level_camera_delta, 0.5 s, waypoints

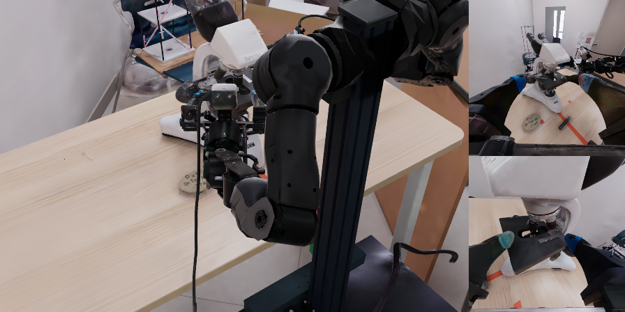R 56 734 1157, -99 16 3, -1 -24 97, 93. L -13 652 947, 3 -11 99, 100 -2 -3, 93. Camera 953, 0 65 76, 100 0 0

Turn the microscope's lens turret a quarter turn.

R465503496500500500500 L480559518472511507500
